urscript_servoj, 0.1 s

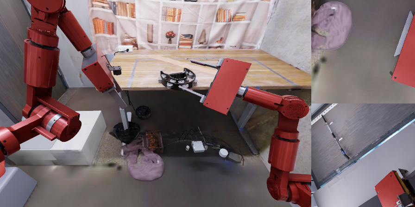R joints 141 -83 -89 -100 63 72 106, 556 -121 217, 62 78 1, -49 40 -78, 94. L joints -166 -111 111 -81 -42 134 8, 503 125 159, 11 -32 -94, -94 -33 0, 94. Torso joints 521. Base. Head 0 39. Camera 109 0 444, 78 0 -63, -1 -100 0
servoj([2.4668, -1.4404, -1.5580, -1.7475, 1.0956, 1.2519, 1.8533]) # right
rq_move(0) # right
servoj([-2.8912, -1.9327, 1.9369, -1.4222, -0.7247, 2.3340, 0.1465]) # left
rq_move(0) # left
set_torso([0.521])
set_base([0.000, 0.000, 0.0000])
set_head([0.0001, 0.6802])

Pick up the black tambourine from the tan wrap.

servoj([2.4652, -1.4404, -1.5580, -1.7477, 1.0958, 1.2510, 1.8525]) # right
rq_move(2) # right
servoj([-2.8912, -1.9318, 1.9381, -1.4202, -0.7250, 2.3306, 0.1464]) # left
set_torso([0.531])
set_base([0.000, 0.000, 0.0001])
set_head([0.0000, 0.6785])
